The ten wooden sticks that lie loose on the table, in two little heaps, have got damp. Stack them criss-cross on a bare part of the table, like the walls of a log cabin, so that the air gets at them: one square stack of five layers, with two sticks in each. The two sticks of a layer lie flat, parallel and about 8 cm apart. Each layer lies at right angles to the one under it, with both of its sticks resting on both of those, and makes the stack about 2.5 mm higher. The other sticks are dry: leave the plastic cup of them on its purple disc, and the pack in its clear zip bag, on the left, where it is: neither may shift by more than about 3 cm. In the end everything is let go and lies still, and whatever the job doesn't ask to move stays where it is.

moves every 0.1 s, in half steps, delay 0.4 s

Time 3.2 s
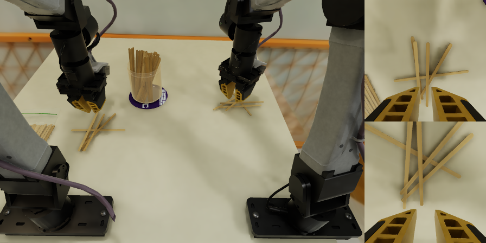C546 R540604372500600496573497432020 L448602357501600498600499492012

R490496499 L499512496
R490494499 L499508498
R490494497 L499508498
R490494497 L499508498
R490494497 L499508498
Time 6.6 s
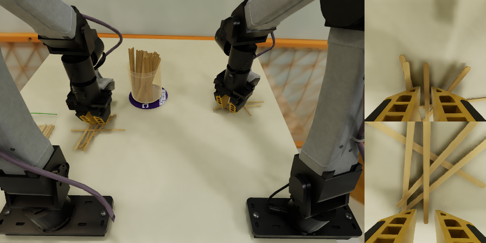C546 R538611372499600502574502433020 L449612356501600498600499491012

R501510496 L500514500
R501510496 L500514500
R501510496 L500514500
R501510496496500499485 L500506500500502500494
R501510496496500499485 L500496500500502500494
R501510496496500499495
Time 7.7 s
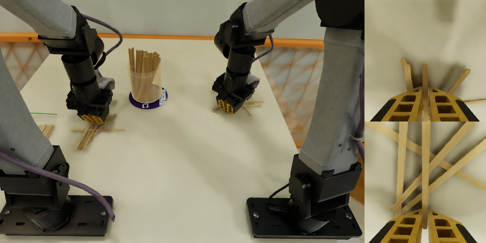C546 R538613371499600500574500433004 L448612357500600499600499490004

R501510496 L501454513513500499500
R501510496 L501440511513500499500
R499490504504500501500 L503424505508500500500
R497472512510500503500 L504410507508500500500
R497460510510500503500 L509412496511500499500
R497446510510498503500 L515424477511500499500
R500426508508498502500 L517448470508498500500
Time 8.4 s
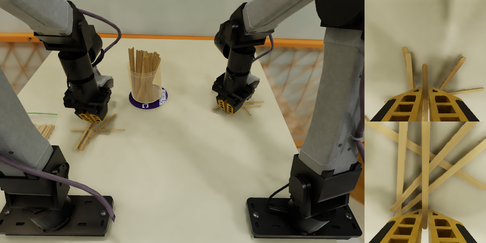C546 R538613371499600500574500433004 L448608354500600497600499490004

R498412514508498502500 L517466471506498500500
R500406527510500503500 L510484480
R505406533510500503500 L504490487
R514428537510500503500 L503490497504496499500
R519446541510498503500 L502488499504496499500
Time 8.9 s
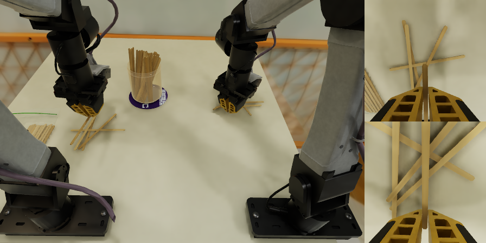C546 R539607368500600496574497433004 L451596349500600498599499488004

R518462532508498502500 L502488499
R512472522506498502500 L502488499
R506482514 L502490499
R506484514 L502494499
R506484514
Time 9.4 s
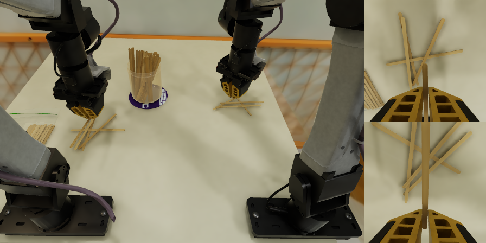C546 R540598373500600497575498433004 L451596347500600497599499489004

R506484514
R505488510
R505492506
R501494502
R501496502
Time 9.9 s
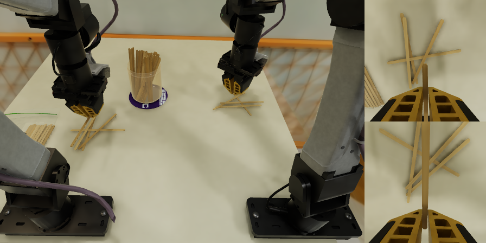C546 R540596374500600498575499434004 L451595347500600498600499490004

hold
hold
hold
hold
R490498476502486501500
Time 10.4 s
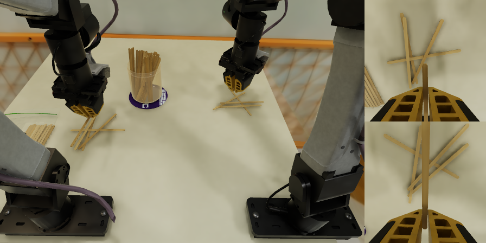C546 R541596374500600498575499434004 L451595346500600498600499490004

R482498453502472499500
R466498401502448499500
R448496369507428498500
R439496345507412498500
R442498342507404498500
R449514352507404498500
R456528364507406498500
R473554405507416498500
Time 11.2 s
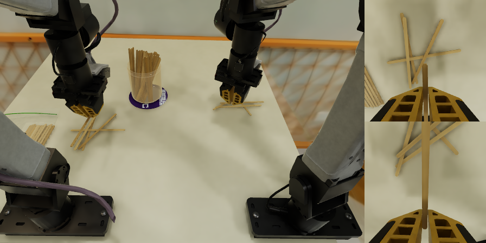C546 R534595355500600499593500462004 L451595346500600498600499490004

R488572440505424497500
R505568468504442495500
R513556477502454492500
R513538485500470492500
R512528487498482491500
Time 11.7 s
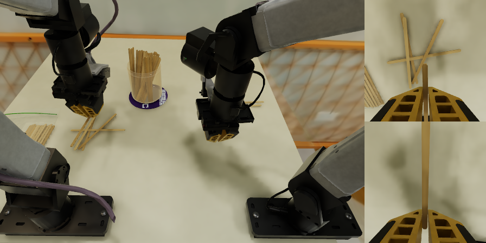C546 R523600331496600505598503522004 L451595346500600498600499490004

R510520486498488493500
R510518486498492493500
R510518486498494493500
R510518488497496495500
R509514490
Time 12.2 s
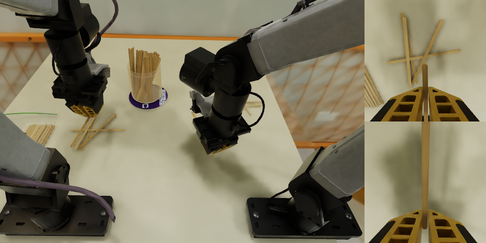C546 R523605330496600505592502539004 L451595346500600498600499490004

R506508495
R501502498
R501502498
hold
hold
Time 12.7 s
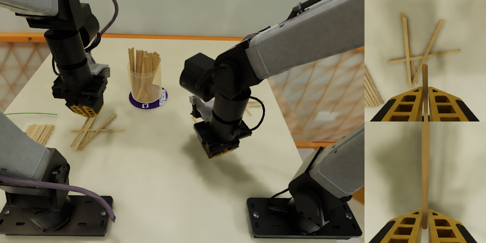C546 R524608328498600504591500541004 L451595346500600498600499490004

hold
hold
R498502499
R496504499
R499510498
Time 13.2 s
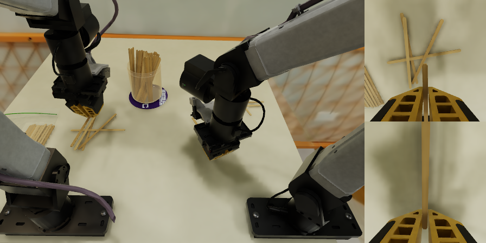C546 R524608328498600504591500541004 L451595346500600498600499490004

R499514498
R501516496
R501516498
R502516499
R502514499
R502510499
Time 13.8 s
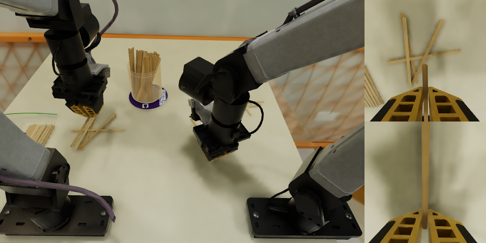C546 R524610328497600504591500542004 L451595346500600498600499490004

R501504498
R500502500501502498516
R500502500500502500516
R500500500500502500509
hold
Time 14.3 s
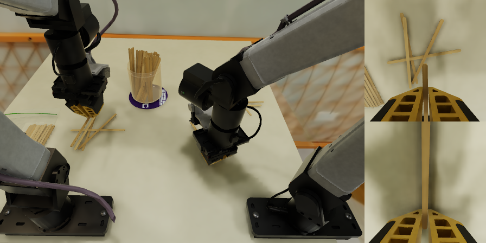C546 R524612328498600504591500542004 L451595346500600498600499490004

hold
hold
hold
hold
R494488505505502506500
R488476511510500509500
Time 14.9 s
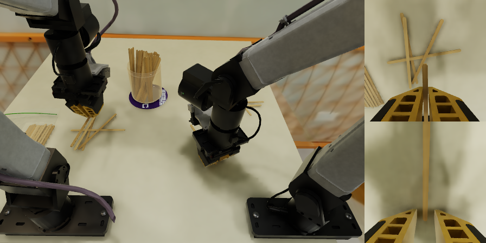C546 R524612328498600504591500542019 L451595346500600498600499490004

R494454513510500509500
R500436515508500507500
R526416547505490504500
R543400587507480504500
R572414627505452504500
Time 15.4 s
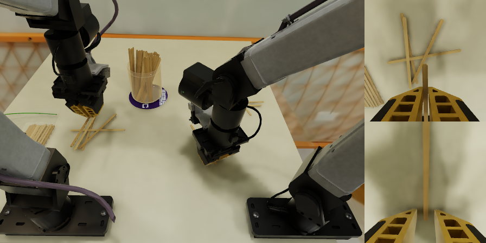C546 R524610328496600506591501541019 L451595346500600498600499490004

R589434644501422502500
R602464650496396499500
R607486649494378498500
R601496641496368501500
R596500636498366501500
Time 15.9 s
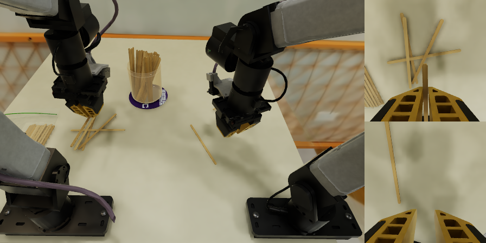C546 R538596344499600505589498546019 L451595346500600498600499490004

R581510617499370502500
R569520601501378502500
R544534565501394502500
R526544541502408501500
R512536522502432501500
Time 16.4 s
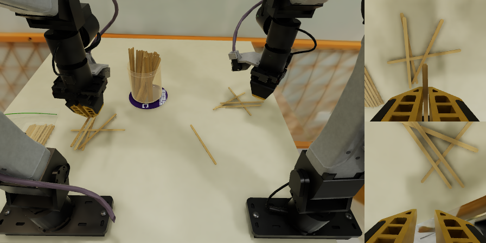C546 R560597373501600498543501590019 L451595346500600498600499490004

R507528510500454500500
R506520502499472502500
R505516497498484501500
R506512495498490501500
R505508497498494501500
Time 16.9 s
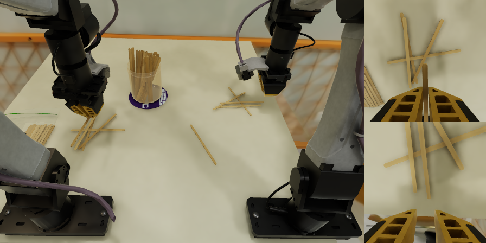C546 R566604382502600499494501600019 L451595346500600498600499490004

R505508497498496501500
R505508497
R505508497
R505506497
R502504499
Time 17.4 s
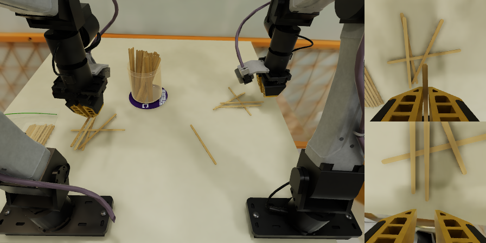C546 R566605382502600500489501599019 L451595346500600498600499490004

hold
hold
hold
hold
R498502499 L521502493500494500500
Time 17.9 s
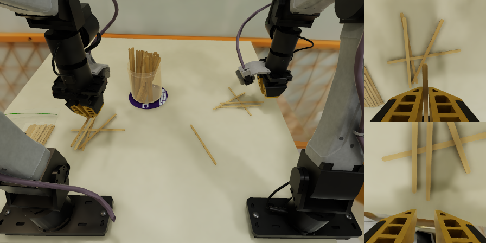C546 R567606381502600499487502599019 L451595346500600498600499490004

R498504499 L539502486502490501500
R500508500499498502500 L570502458502478501500
R500510500 L589504430502468501500
R500512500 L611502418504456499500
R498514499 L619502418504446501500
R498516499 L621510462503438503500
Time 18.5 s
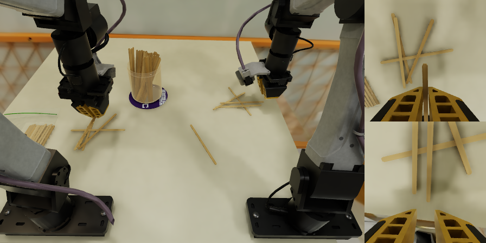C546 R567607381502600499487501599019 L458595344500600499600500490004

R499516498 L617518505503432503500
R499516498 L601530554505434504500
R498514499 L585536574508442502500
R498514499 L547548559507452504500
R498514499 L522556538505462504500
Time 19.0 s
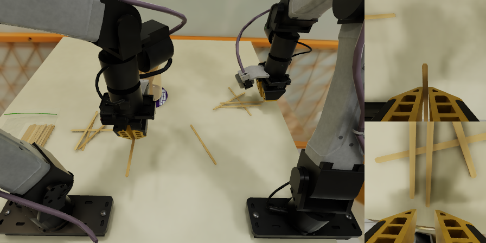C546 R567610382501600499486501599019 L484596331499600501600500509004

R498510499 L507548519503472505500
R498504499 L496544507502480507500
R498504499 L489536501500488508500
R498504499 L487530496498494508500
R498504499 L488524499498496508500
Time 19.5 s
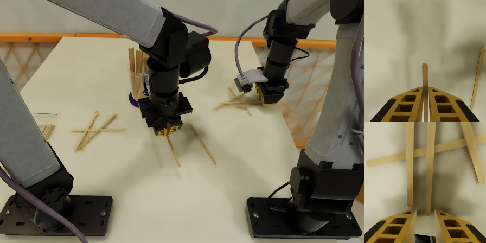C546 R567613381501600499486502599019 L496603341500600506593498537004

R498504499 L488522499498498508500
R498504499 L490520499498500508500
R498504499 L490520499498500508500
R498504499 L490516497498500506500
R498504499 L494510498
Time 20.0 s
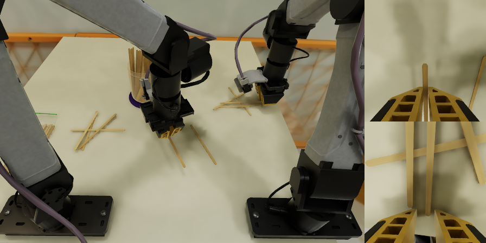C546 R567613381501600499486502599019 L496606341499600506591498541004

R498504499 L498504501
R498504499
R498504499
R498504499
R498504499
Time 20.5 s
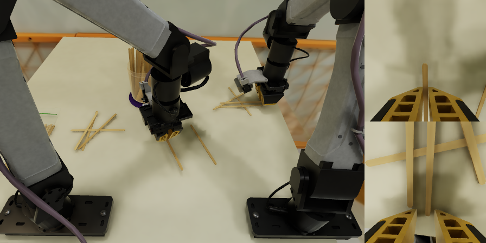C546 R567613381501600499486502599019 L495608341496600505591501541004

R498504499500500500486 L502500501
R498504499500500500486 L506502500
R499504496498500501495 L508504500
R500504494 L510504501
R500504494 L510504501
R499504496 L510506501
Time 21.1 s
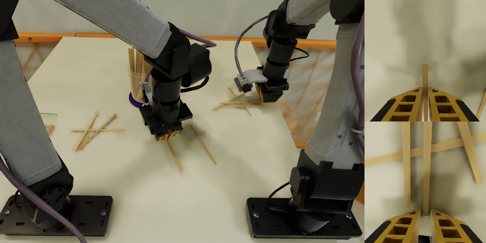C546 R567613382501600500486500599004 L495608341496600505591501541004

R499504496 L508508500
R499504496 L504512499
R499504498 L501514496
R499504498 L499516496
R499482504506500500500 L499510496
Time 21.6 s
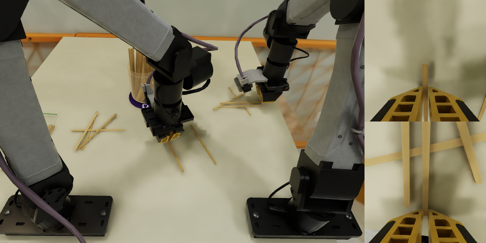C546 R567613382501600500486500599004 L496610342496600506591501541004

R501462513513500499500 L499506496
R499452510513500499500 L499502496499500502516
R499440510513500499500 L499502496499500502516
R499424510511500499500 L503502497499500498509
R499408512511500499500 L505502497
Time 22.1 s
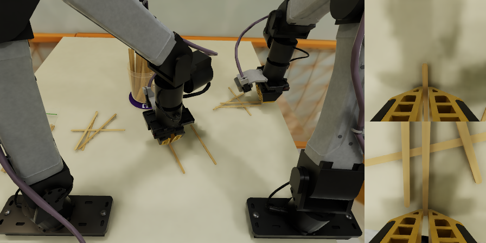C546 R567613382501600500486500599004 L496612342497600506591501541004

R489398516515500498500 L510486501504500493500
R480392517517500499500 L515470506508500488500
R467408505517500499500 L510448503508500488500
R454426495520500497500 L502428499507500490500
R454440493517502499500 L465410486504510493500
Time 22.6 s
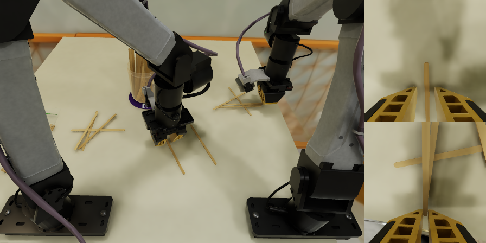C546 R566608377500600492486508599004 L495612342495600506591502541019

R462450489515504498500 L435400479502518494500
R479458500515506498500 L390414485500540494500
R486462506515506498500 L356444486497560497500
R492462512515504498500 L342478498491582502491
R494462515515504500500 L351496511488600499491
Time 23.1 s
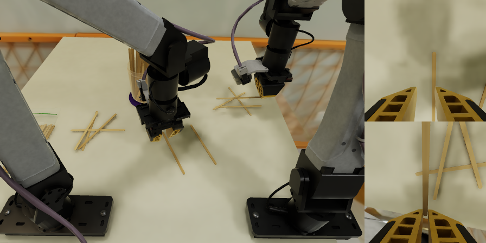C546 R560600372501600493484507598004 L490601339497600507592500539020

R494462515515502498500 L375514528488610497500
R493462517515502498500 L395524532490616497500
R494466515513502499500 L434542527491610495500
R497478512509502498500 L466552515491602495500
R500488508 L494544500493578494500
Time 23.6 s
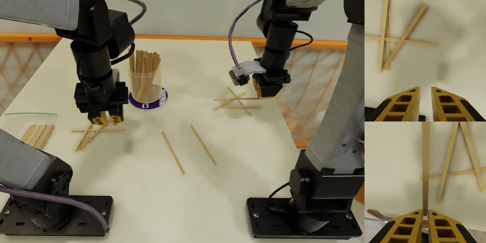C546 R559599371501600493486507599004 L458596342497600503600503508011

R500492508 L502534494495556494500
R502492509 L506516495498532493500
R502494507 L505508497498518493500
R501496502 L504502499500508494500
L504500499500504494500
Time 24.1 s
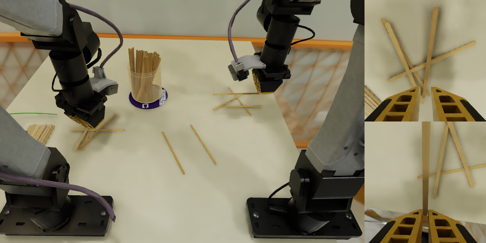C546 R558596372501600498487502599004 L449605346497600499590502456011

L505500497500502494500
L505500497500502494500
L504498499
L504498499
hold
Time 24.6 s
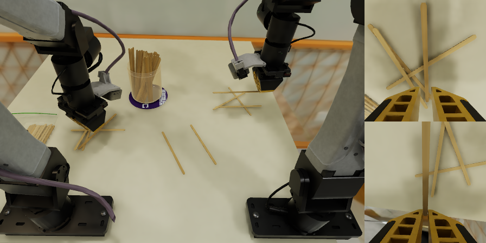C546 R558595373501600499487501599004 L449606345498600498586501449011

hold
hold
hold
hold
R480502490500496500500
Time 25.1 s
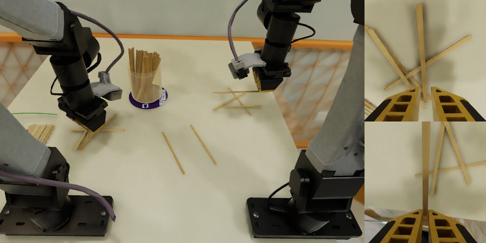C546 R558595373501600499487501599004 L449607345500600498586499449011

R459502478500492500500 L498500499
R420502454500486500500 L498504499
R395510430496486499500 L498506499502498501500
R378514419495486496500 L500508500
R374516418495488496500 L499510502
R389532424497490495500 L499512502
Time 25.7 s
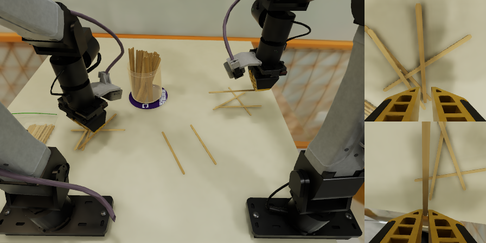C546 R552593371502600501481500598004 L449607345500600497586498449011

R403546430497492495500 L498512501500496500500
R444566450495494494500 L498514499
R476584468494496492500 L499516498
R504586478492498491500 L501518498
R515580477489496488500 L501518496
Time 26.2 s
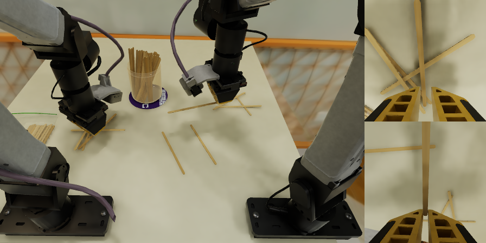C546 R523595357502600503463498593004 L449609345500600499586499449011

R516556480490498491500 L501518498
R513544483490498491500 L501518498
R515538484490498491500 L500518500
R513536483490498491500 L500518500
R513534483492498493500 L500514500
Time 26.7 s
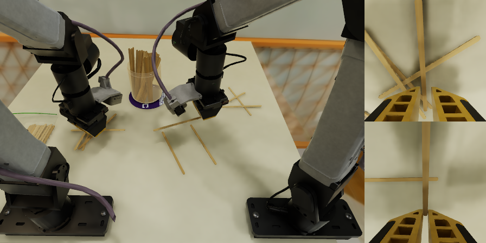C546 R518603355502600505460496592004 L449610345500600500586500449011

R513534483492498493500 L501510498
R513532483492500493500 L501508498
R513526485492500493500 L501508498
R507516492 L501508498
R503508497 L501506498
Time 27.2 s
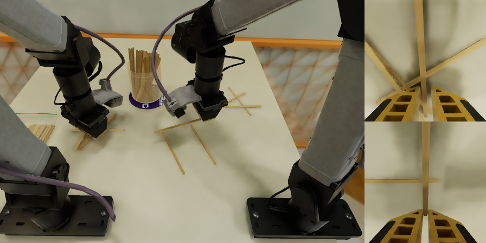C546 R519605354502600504460497591004 L449612345500600499586499449011

L501504498
L501504498
L501504498
R498502499 L501504498498500499494
R496502499 L501504498498500499494
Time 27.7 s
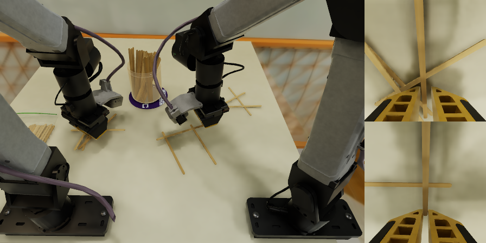C546 R520608352505600501460501591004 L449612345500600499587499450011

R496506499 L501504498
R496510499 L501504496
R499516498 L501504498
R501520498 L501504498
R501514498 L501492504504500499500
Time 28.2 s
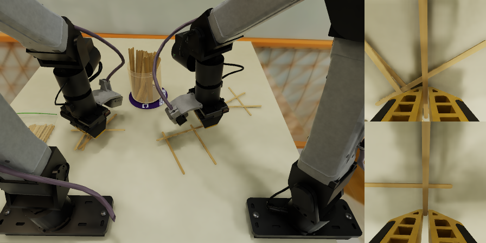C546 R520609352505600501459502591004 L449612345500600499587499450004

R501506498 L502480513513500499500
R500500500500500500518 L503468511513500499500
R498500499500500500518 L501454511511500499500
R498500499500500500509 L503434505506500500500
L505416510506500500500
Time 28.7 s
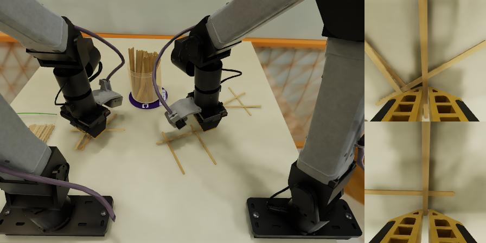C546 R520612352505600500459502591004 L449612345500600499587499450004

R494482507507500506500 L518408518510500501500
R490466512512500510500 L532412513511500499500
R494442513512500510500 L538436505508500500500
R498420514510500507500 L537456502508500500500
R517402536507498504500 L527468508510498501500
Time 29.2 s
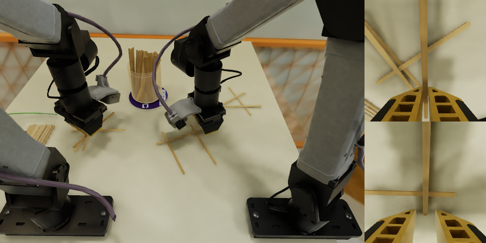C546 R520612352505600501459502591021 L449603342500600496587498451004

R530388569507494506500 L515472515511498499500
R554408607507486506500 L507474519513498499500
R571436629506478508500 L505474518513500499500
R577484624501470504493 L506474516511502499500
R575524609493464502493 L506474516511502499500
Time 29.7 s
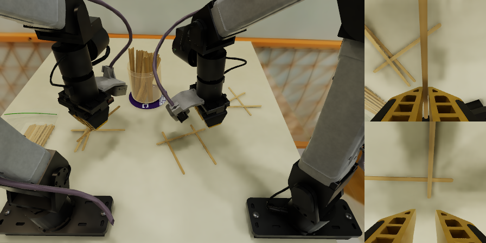C546 R522601354506600499459503591021 L455598340499600493587497451004

R550546573493464504500 L506478516511502499500
R528552548496466507500 L504486509506502500500
R507540525500472508500 L501494502
R501530513500478508500
R500520500498486506500
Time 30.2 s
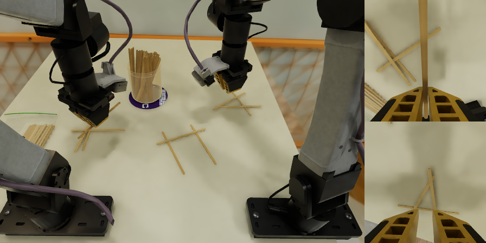C546 R538599377505600499450504586015 L455596341500600497587499451004

R503514497497494503500
R505508497
R504504499
R504504499
R504504499
